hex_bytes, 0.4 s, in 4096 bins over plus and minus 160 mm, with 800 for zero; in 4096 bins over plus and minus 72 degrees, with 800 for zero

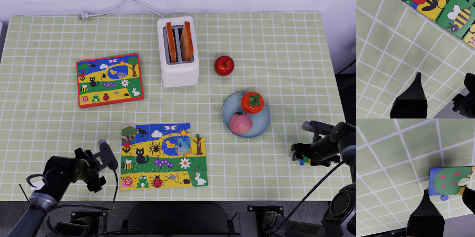R 436 812 64, -3 98 -20, 96 -3 -28, 55. L -270 793 25, 0 100 1, 51 1 -86, 70. Camera 848, 0 97 25, 100 0 0

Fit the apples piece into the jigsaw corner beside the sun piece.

4B83EB84785F8138F083572369C7337FA7FE6F84BC
